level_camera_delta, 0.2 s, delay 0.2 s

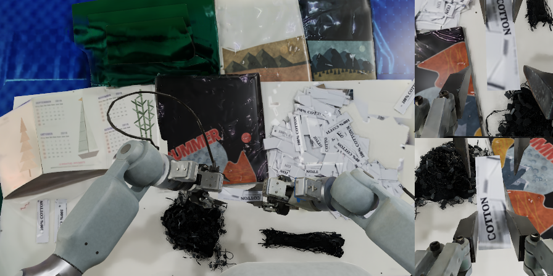R 109 1310 185, -67 74 9, 13 0 99, 30. L 45 1315 197, 64 77 -8, -13 0 -99, 55. Camera 1408, 0 97 25, 100 0 0

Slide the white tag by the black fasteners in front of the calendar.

R500500501500500500496 L498499501500500500470
